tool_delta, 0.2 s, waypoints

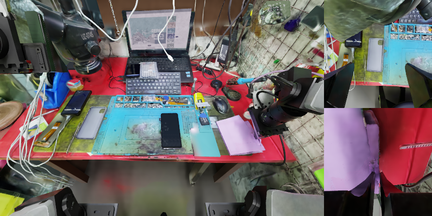R 345 419 244, 16 93 34, 98 -18 4, 9. L -279 170 279, -1 56 83, 100 -2 3, 87. Camera 468, 0 75 66, 100 0 0

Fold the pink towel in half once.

R499500501500500500491 L500500500
